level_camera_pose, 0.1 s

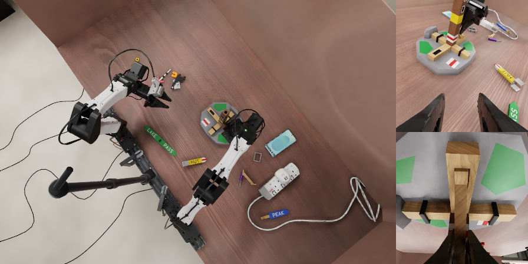R 130 1323 221, -33 87 37, -74 0 -67, 9. L -132 1251 312, 86 36 -37, -29 -25 -92, 33. Camera 1406, 0 99 15, 100 0 0
R532831305467587537426500433009 L467813328586536463471475408033

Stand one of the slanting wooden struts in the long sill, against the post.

R533831306467587537426500433000
